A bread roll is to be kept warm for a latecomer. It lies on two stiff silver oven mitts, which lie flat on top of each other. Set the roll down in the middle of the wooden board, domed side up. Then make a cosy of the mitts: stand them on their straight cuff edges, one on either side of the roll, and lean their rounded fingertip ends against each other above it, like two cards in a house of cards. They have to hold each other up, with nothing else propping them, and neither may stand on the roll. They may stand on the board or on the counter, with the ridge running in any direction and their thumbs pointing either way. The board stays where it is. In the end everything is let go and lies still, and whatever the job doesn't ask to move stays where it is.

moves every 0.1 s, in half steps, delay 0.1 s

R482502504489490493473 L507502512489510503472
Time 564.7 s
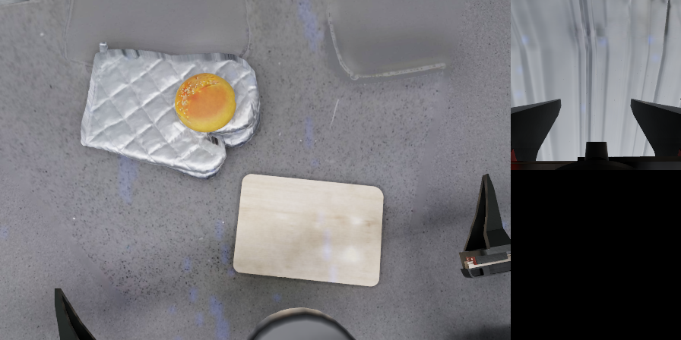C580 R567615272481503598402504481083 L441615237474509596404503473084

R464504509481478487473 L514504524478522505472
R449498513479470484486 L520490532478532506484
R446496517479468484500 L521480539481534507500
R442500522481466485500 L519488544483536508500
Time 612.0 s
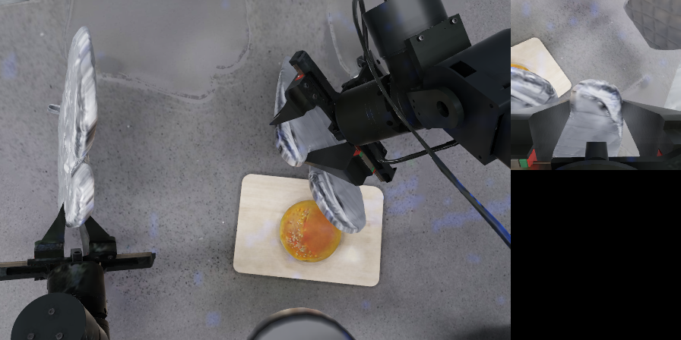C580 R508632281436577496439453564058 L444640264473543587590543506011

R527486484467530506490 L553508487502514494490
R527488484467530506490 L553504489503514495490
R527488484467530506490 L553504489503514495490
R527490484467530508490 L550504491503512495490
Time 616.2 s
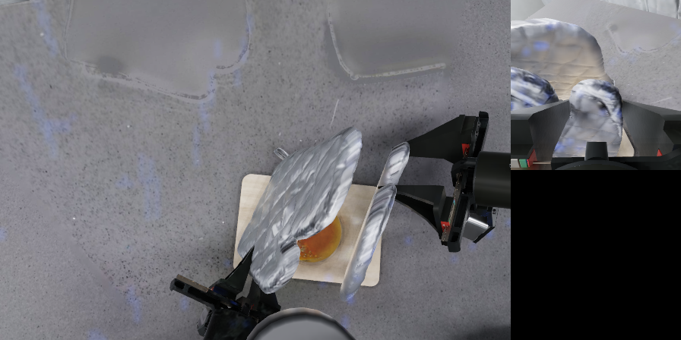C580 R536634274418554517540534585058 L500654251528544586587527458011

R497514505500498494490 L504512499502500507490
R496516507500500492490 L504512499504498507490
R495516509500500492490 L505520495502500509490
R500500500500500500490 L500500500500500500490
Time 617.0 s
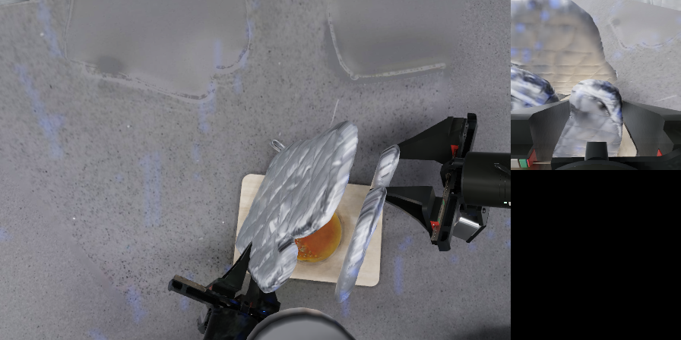C580 R535636274419556516540534585058 L499651252525540588588528462011

hold
hold
R502500501501502498490 L499504502499504502490
R504500499501504498490 L501504502499506502490
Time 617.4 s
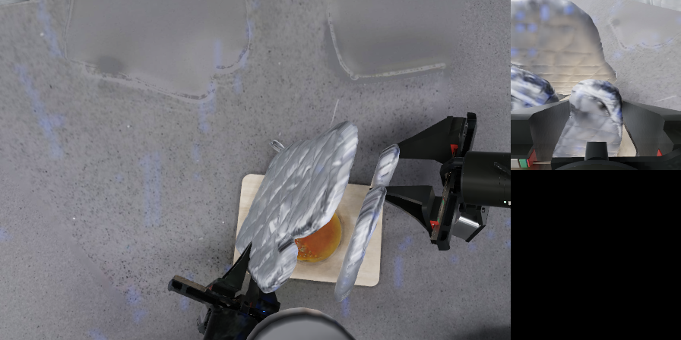C580 R535636274419556516540534585058 L499652252525540588588528462011

R506500500501506498490 L503504503499508502490
R506500502501508496490 L503502503499510502490
R508500502501508496490 L503500503499510502490
R508500502501508498490 L503500503499510502490
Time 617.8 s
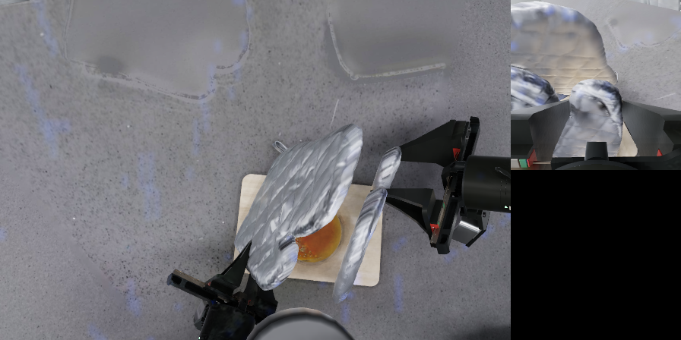C580 R535636273420557519543533584058 L499652253529541586585529457011

R508500500501508498490 L503502503498510501490
R510498503501508496490 L503506503498508501490
R509498505501508496490 L504506501499508502490
R510500503501510498490 L503506503499508502490
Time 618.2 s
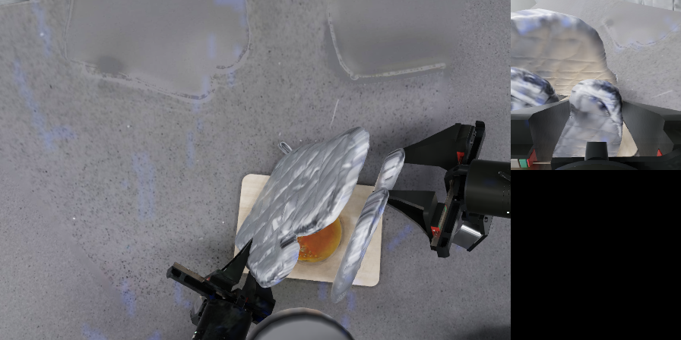C580 R536636273421557521546533582058 L499653253533543584583530453011

R508500502501510498490 L503504503500506500490
R510500503502508499490 L503504503500506500490
R509498505503508497490 L503502503500506500490
R508498502501508496490 L503502505502506501490
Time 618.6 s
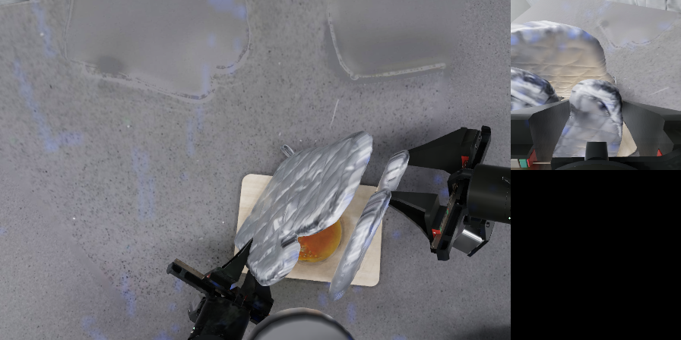C580 R537636272422557525550533580058 L499654253535544583581530450011

R507498504503508497490 L503504503502506501490
R508500502501508498490 L503504503500506500490
R505500503501506498490 L505498503
R505500503 L503500503
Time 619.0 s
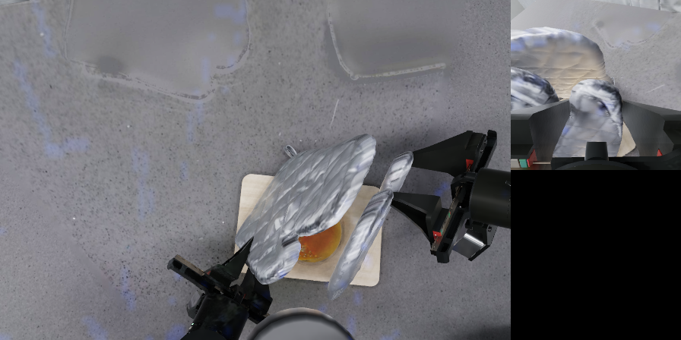C580 R537635272423558528553533578058 L499655254537544582579530447011

R503500503
R503500503
R503500503
R503500503
R503500503
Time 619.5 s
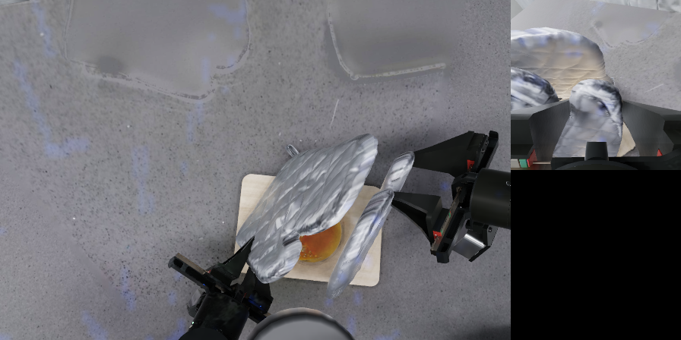C580 R538635272424558528554533578058 L499655254538544581579530447011

hold
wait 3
R499502502 L502500501502502501490
R498504501 L502502499
R498508501 L502502499501500502490
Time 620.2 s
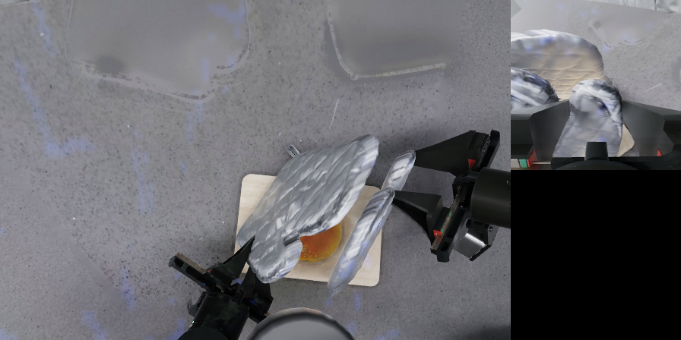C580 R538635273424558529554532578058 L500656254539544581579531446011

R498508501 L502504499
R498508501499500498490 L502506501501500502490
R496508499 L500506500
R496508499
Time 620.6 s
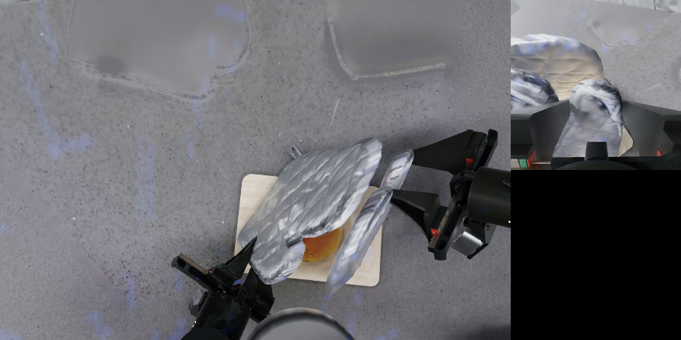C580 R538636273424558529554532578058 L500656254539544581578531446011

R498508499 L500502500501500502490
R500508500
R500510500 L501504498
R498510499
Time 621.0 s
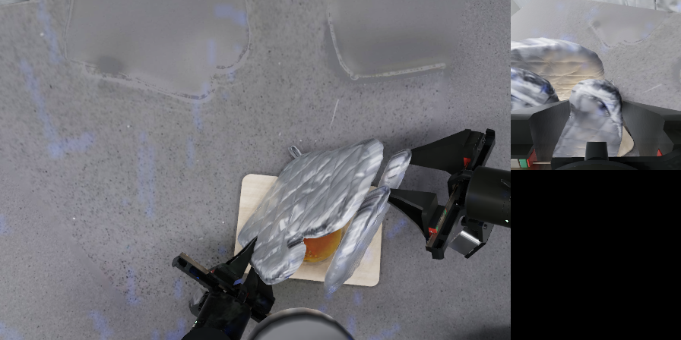C580 R537637273424558529554532578058 L500657254539543581578532446011

R498510499499500496490 L499506498501498502490
R501510498 L499506498
R502510499 L502508494
R503510497 L505512491
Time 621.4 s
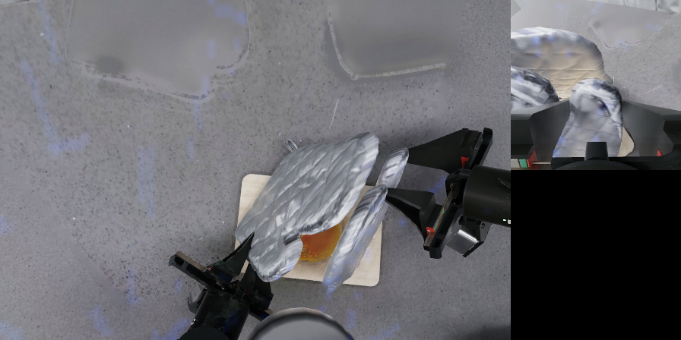C580 R537637273424558529554532578058 L499656255537541583579533448011

R503510497 L505512491
R503510497 L505510491
R504510499 L506508491
R504508499 L506508491
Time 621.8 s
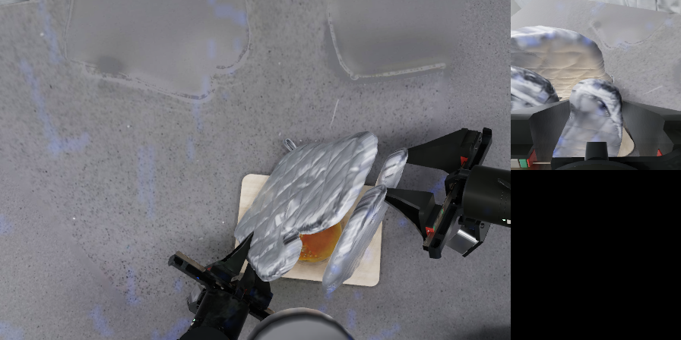C580 R537637273424558529554531578058 L499656256536541583579533449011

R505508497 L506508491
R505508497 L506508491
R505508497 L506508491
R504508499 L506508491
R504506499 L506508491
R504506499 L506508491
R504506499 L506508491
R504506499 L506508491
R504506499 L506508491
R504506499 L506508491
R504506499 L506506491
R504506499 L506504493495502503490
R502506499 L507502496493500504490
R504506499 L507494498493500502490
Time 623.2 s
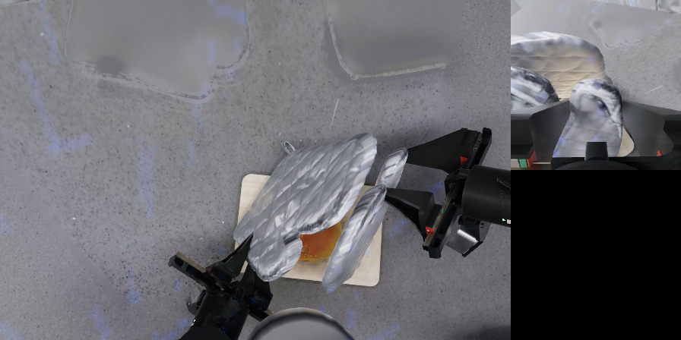C580 R537637273424558529554532578058 L500657255536544582578534448011

R504506499 L497492505496496501490
R504506499 L496492507496496501490
R502506501 L494494507
R502506501 L492496506498496501490
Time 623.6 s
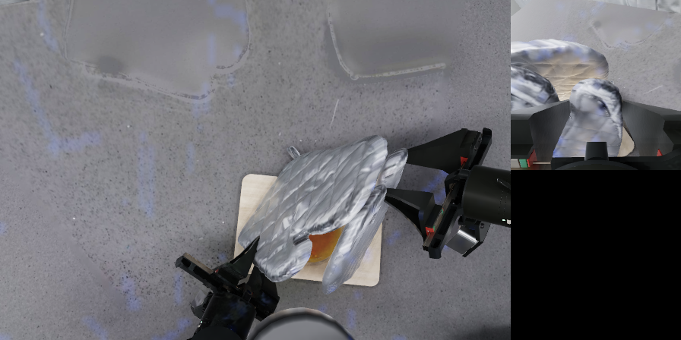C580 R537637273424558529554531578058 L501656254536547581578533446011

R504506501 L492498506
R504506499 L491500504498496501490
R502506499 L491502504
R504506499 L491504502
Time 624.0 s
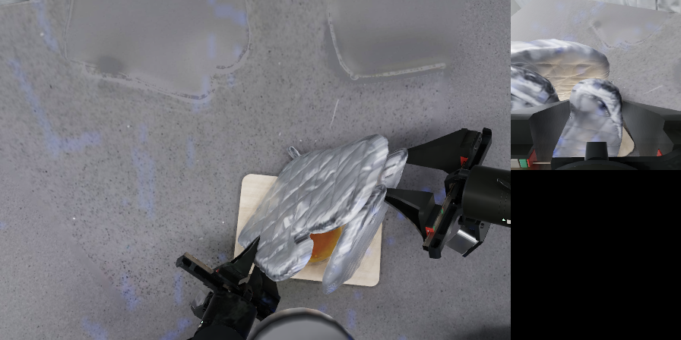C580 R537637273424558529554531578058 L501656254535547581577534446011

R504506501 L491504502497496503490
R504506501 L489506501495496503490
R504506501 L490508499495496503490
R504506499 L488510499495496503490
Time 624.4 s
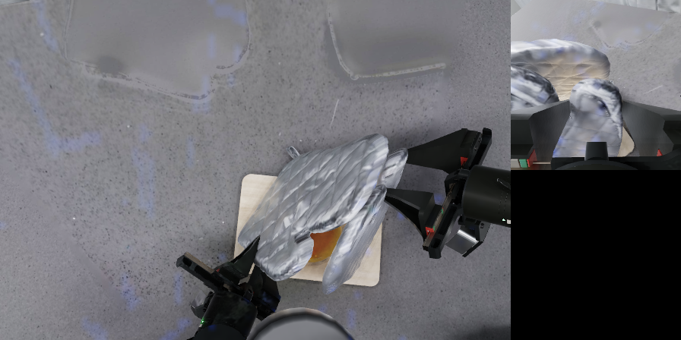C580 R537637273424558529554532578058 L501656254535548581577534447011

R504506499 L488510499495496503490
R504506501 L488510499495496503490
R502506501 L488510499495496503490
R502506499 L488510499495496503490
R504506499 L490506499
R504506501 L492504500
R504506501 L494504500
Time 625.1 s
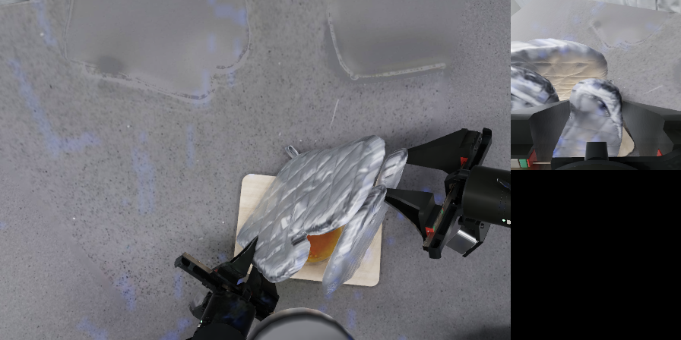C580 R537637273424558529554531578058 L500656254534549580578533447011

R504506501 L496502501
R504506499
R502506499
R504506499
R504506501
R504506501
R502504501
R502502501
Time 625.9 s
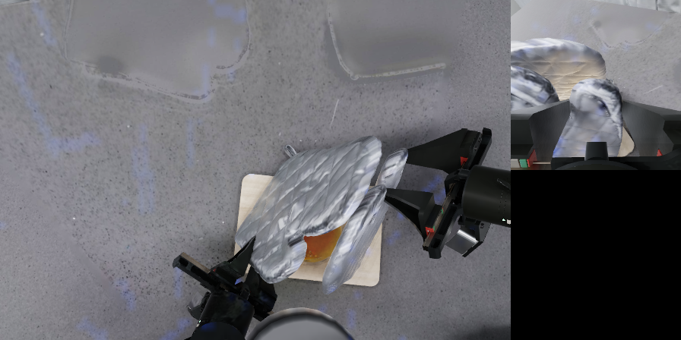C580 R537637273424558529554531578058 L499657254533550580578534447011

R502504501
R502504501
R502502501499502498514
R502502501499502498512
R500502500498502499507
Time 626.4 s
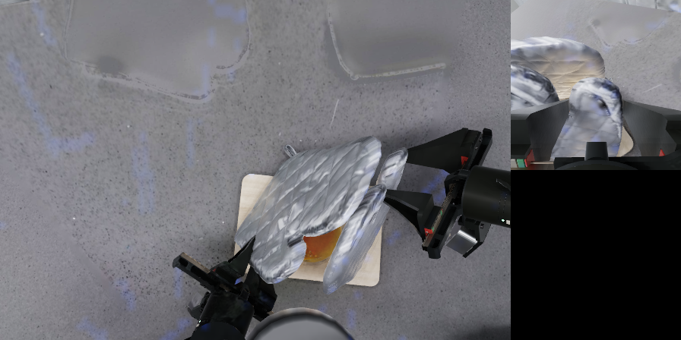C580 R537638273426560529555531577065 L499657254533550580578534447011

R493490502
R486478505505496512500
R486476507505496512500
R495476505504498507500
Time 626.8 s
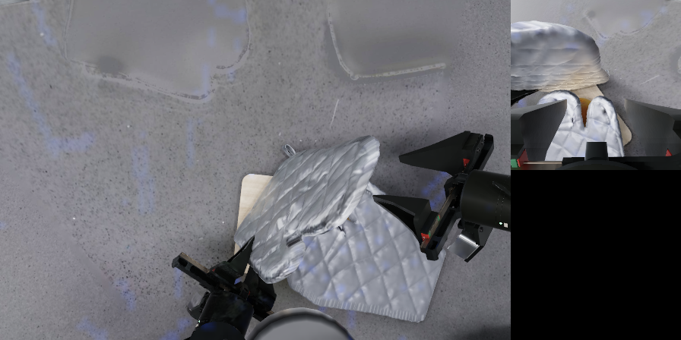C580 R538640273427562529557531576069 L499657254532550580578533448011

R503478503
R511482497
R514484493
R517482490
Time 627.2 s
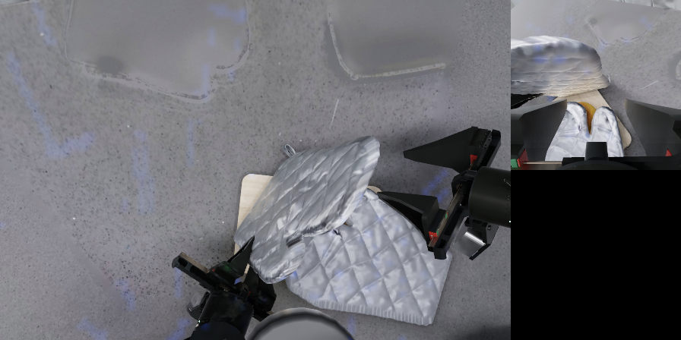C580 R539636273426560530556531577069 L499657254532550580578534448011

R522482489
R535480485
R543480485
R531486485
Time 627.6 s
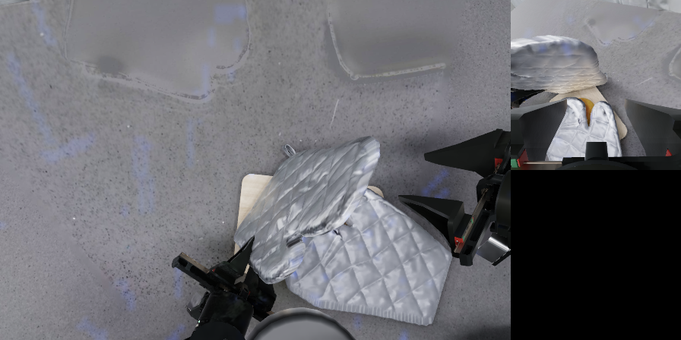C580 R545633271426560531557531576069 L499657254532550580578534448011

R524490488499496502515
R526490495501496502515
R526492497501496502508
R520494495
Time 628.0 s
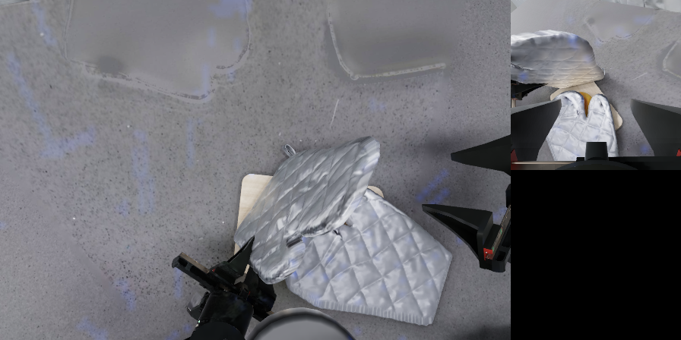C580 R551631270426560530556531577083 L499657254532550580578534448011

R516492496
R513492497
R513494497
R513494497
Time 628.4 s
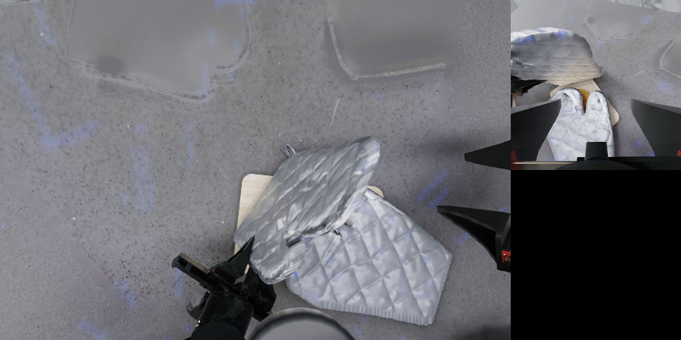C580 R555630270426560529556531577083 L499657254532550580578534447011

R513494497
R507496498
R502496499
hold
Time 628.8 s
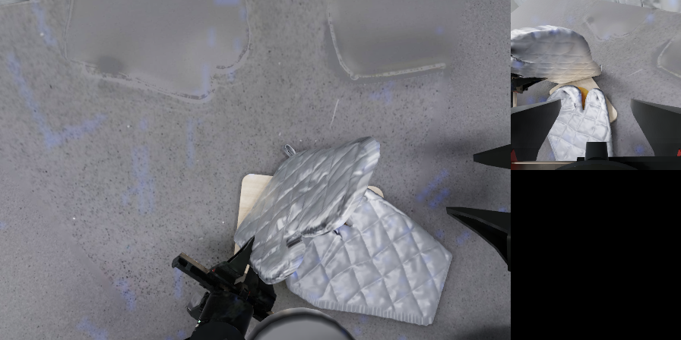C580 R556630269425560529555531577083 L499657254532550580578534447011

hold
hold
hold
hold
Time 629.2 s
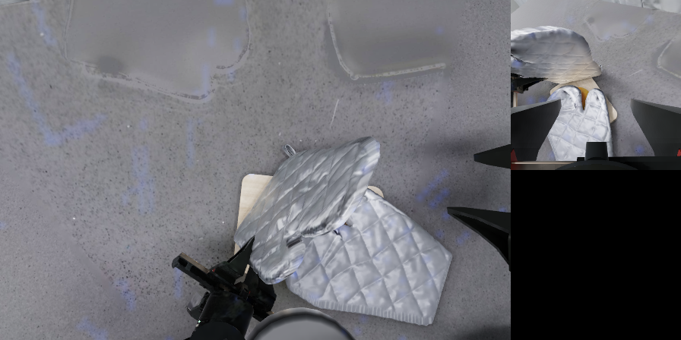C580 R556630270425560529555531577083 L499657254532550580578534447011

hold
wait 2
L497492503
L492482506499500496490
L479478509499494496490
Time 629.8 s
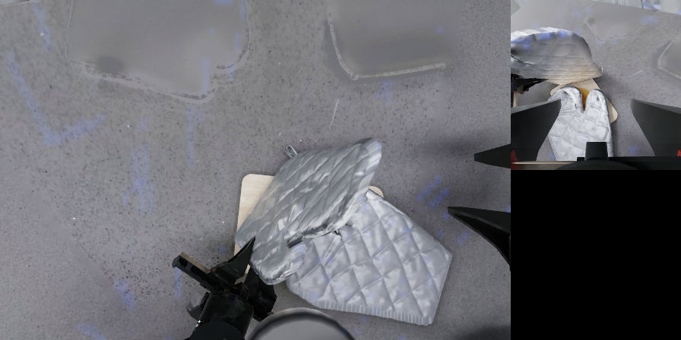C580 R556629270425559529555531577083 L499657254534551579578533446011

L470478513499490496490
R487518503491496485480 L451484514499480496490
R472536505485492471480 L436486516499474496490
R468548510481494462489 L427488518501468496490
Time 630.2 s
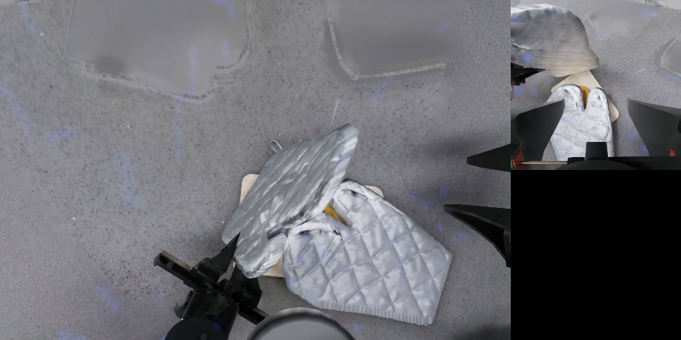C580 R553632269428566523554531579064 L491654255528552581583529453011

R472550513482496460500 L425486519503466497490
R472550511482496458500 L425486517503466497490
R472548511484496459500 L425484519503466497490
R472548511484498459500 L423486517501466496490
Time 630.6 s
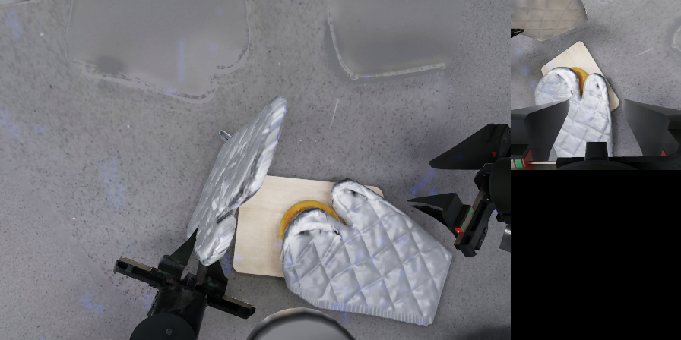C580 R547640271444582512555527579063 L480652258515551585590528467011

R472548511484498459500 L423486517501466496490
R471550509484496459500 L451490512503478497490
R472550505484496459500 L477492508504488499490
R472548503483496456500 L492490506504494499490
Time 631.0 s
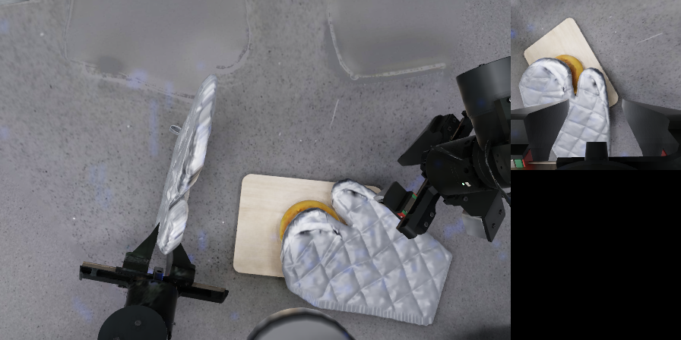C580 R540649273466594500557521580063 L469652259503552585595526481011

R472548503483496456500 L494488507504494499490
R475546500486498459500 L494490507504496499490
R482538497487498463500 L494492507504496499490
R488530497489498470500 L496492507
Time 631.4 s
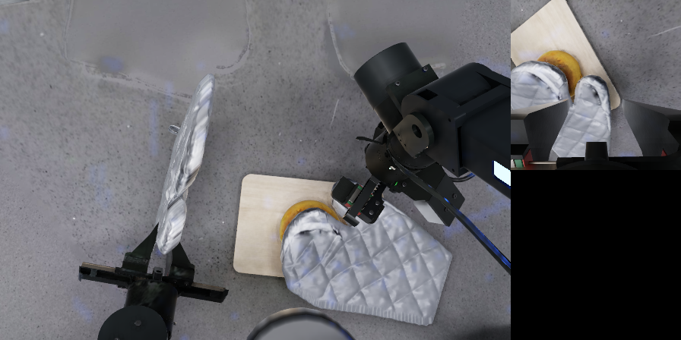C580 R532658274492599489557514581063 L469651259502552586595526482011

R499518496493500481500 L497494505
R502516494494500484500 L497496503
R499516498494498482500
R495518495494498482500
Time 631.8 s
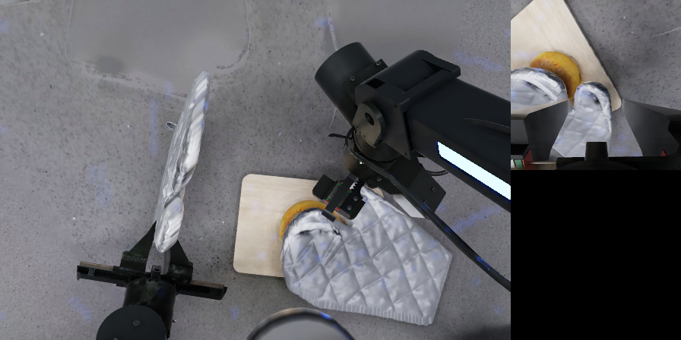C580 R530661275501599485558512581063 L468651260501551586595526483011

R497516495496498484500
R499514496496500484500
R499514496496498484500
R500514494494498484500
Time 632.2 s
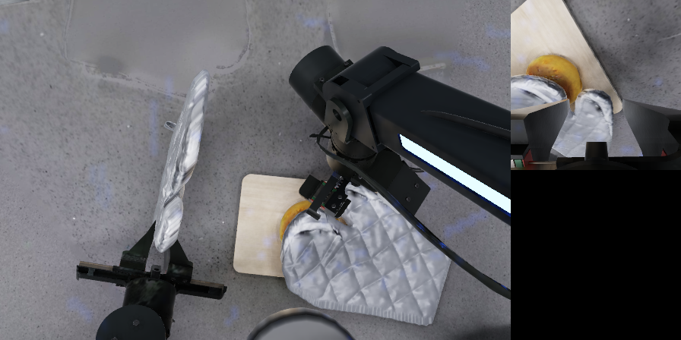C580 R528663275508598483557510581063 L468651260501551586595526484011

R503510495495500488500
R508506494498500491500
R509504496500500494500
R507504496
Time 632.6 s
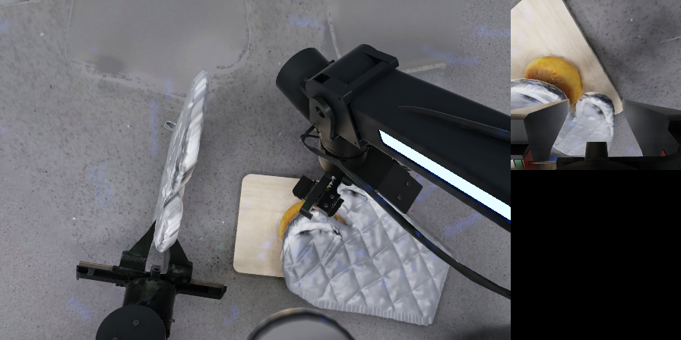C580 R527664275511598481557509581063 L468651260501551586595526484011

R507504496
R507504496
R505504495
R505502495
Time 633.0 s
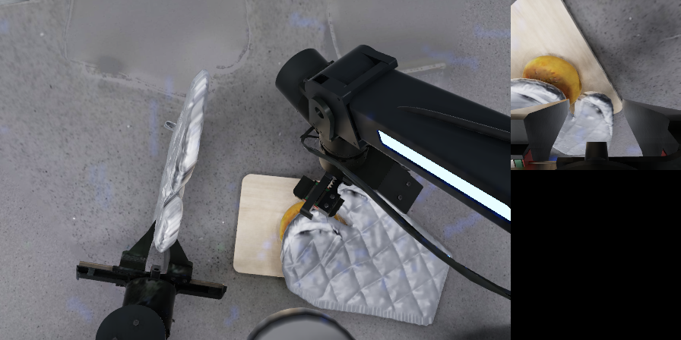C580 R528664275513597481557508582063 L468651260501551586595526484011

R503500497
hold
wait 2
R500514500
R501526498
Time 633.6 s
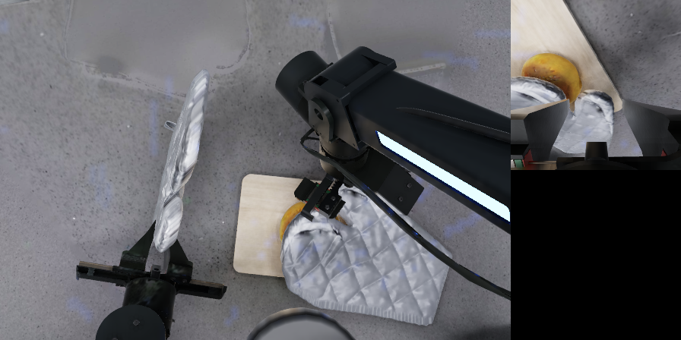C580 R528665274514597481557508581063 L468651260501551586595526484011

R501532496
R501528498
R503520497
R508514494
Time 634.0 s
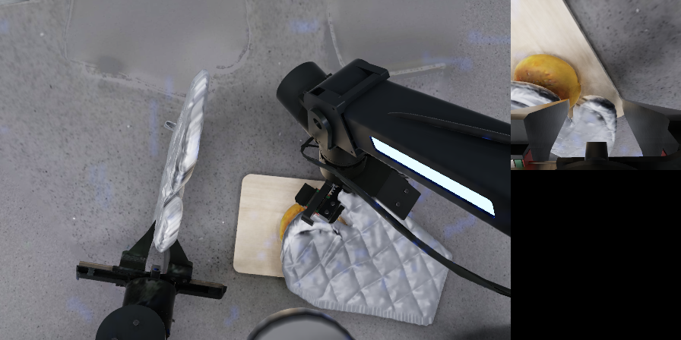C580 R529670273514597480557508581063 L468651260501551586595526484011

R510508494
R509504498
R508500500
R506500500
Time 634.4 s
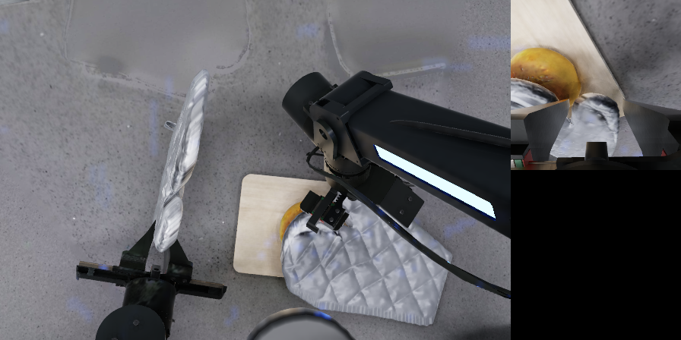C580 R531672270515597480558508581063 L468651260501551586595526484011

hold
R501498504
R499498504501500502478
R498496506501500502478
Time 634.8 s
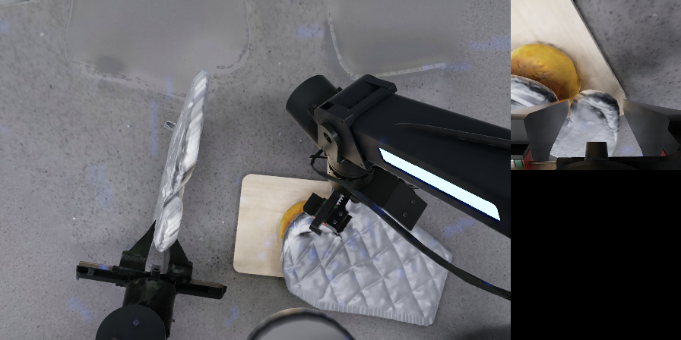C580 R532672270515597480558508581060 L468651260501551586595526484011

R498496506501500502485
R498498506501500502486
R497498503501498502486
R497498503501498502487
